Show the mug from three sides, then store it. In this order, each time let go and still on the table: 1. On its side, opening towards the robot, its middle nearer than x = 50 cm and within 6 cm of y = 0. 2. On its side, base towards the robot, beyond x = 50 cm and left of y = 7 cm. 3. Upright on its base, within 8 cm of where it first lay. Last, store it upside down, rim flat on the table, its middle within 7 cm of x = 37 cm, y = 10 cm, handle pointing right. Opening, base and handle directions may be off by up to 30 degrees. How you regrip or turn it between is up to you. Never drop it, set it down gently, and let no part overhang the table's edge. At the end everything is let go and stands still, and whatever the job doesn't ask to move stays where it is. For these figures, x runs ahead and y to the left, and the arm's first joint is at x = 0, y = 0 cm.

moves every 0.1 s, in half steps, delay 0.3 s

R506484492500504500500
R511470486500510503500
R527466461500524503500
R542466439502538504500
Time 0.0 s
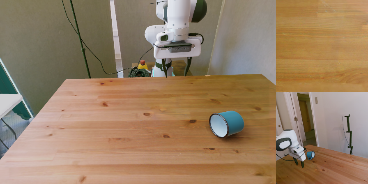C535 R540596417502600494400502501085e543491534

R534476445503532502500
R535488434506536502500
R534496425508542503500
R524496435506536505500
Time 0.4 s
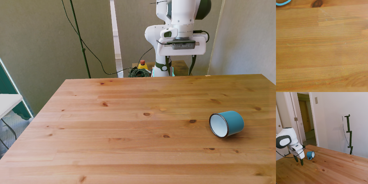C535 R545592413501600492401502511085e543491532

R532498429506538505500
R536498422506542502500
R528496436506536502500
R533496430504538501500
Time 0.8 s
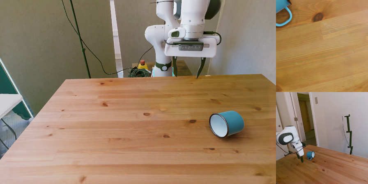C535 R551592405500600494404502529085e544490523

R536496422504544501500
R527494435504536501500
R534496428504538501500
R536496422504544501500
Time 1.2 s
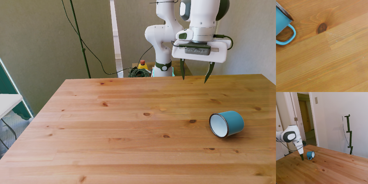C535 R557592397499600495411502546085e544491513

R530496435504536501500
R534498428504538501500
R541498423504542501500
R532496434504536501500
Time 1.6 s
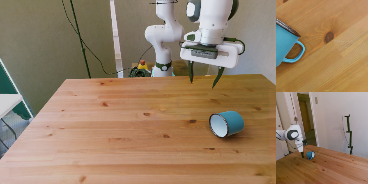C535 R562592388499600496421502562085e543492504

R542496429504538501500
R544498425504542501500
R537496435504536501500
R538498436503534500500
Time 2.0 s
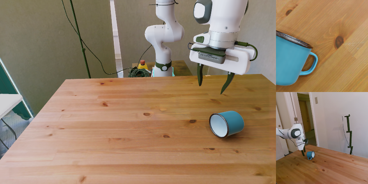C535 R568592379500600498434501575085e542495494

R533498440502532501500
R531496443502530501500
R526494449503526502500
R519494462503520502500
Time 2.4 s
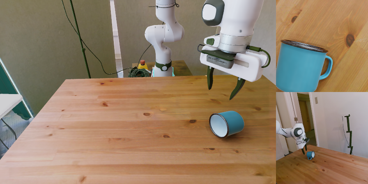C535 R573592371500600499448501585085e542499485

R514494465503518502500
R510494470500516503500
R509494472500514503500
R508494473500514503500
